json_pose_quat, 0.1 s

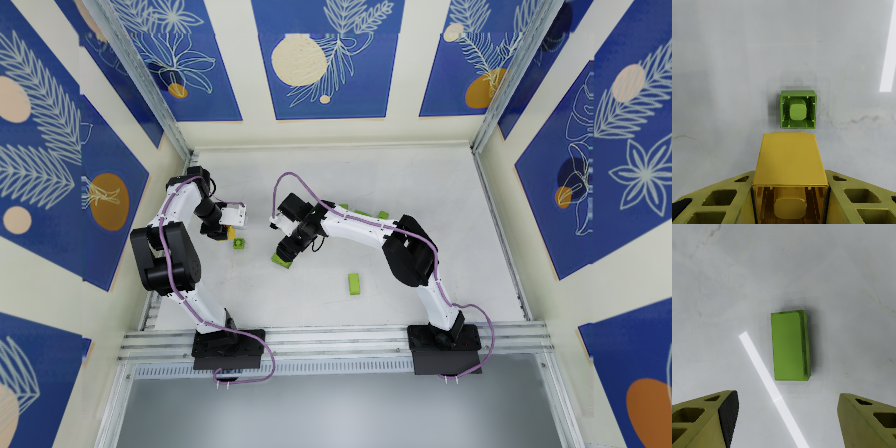R 260 140 85, 1 48 -88, 81 -52 -27, 54. L 327 340 96, 5 -12 -99, -100 2 -5, 30. Camera -167 -5 965, 51 0 -86, -2 -100 -1
{"right": {"position": [0.260, 0.140, 0.085], "rotation": [0.220, -0.863, -0.440, -0.119], "gripper": 0.054}, "left": {"position": [0.327, 0.340, 0.096], "rotation": [0.025, 0.698, -0.714, 0.059], "gripper": 0.030}}

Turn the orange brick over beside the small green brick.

{"right": {"position": [0.260, 0.149, 0.074], "rotation": [0.155, -0.857, -0.474, -0.128]}, "left": {"position": [0.322, 0.364, 0.080], "rotation": [0.016, 0.703, -0.711, 0.012], "gripper": 0.000}}
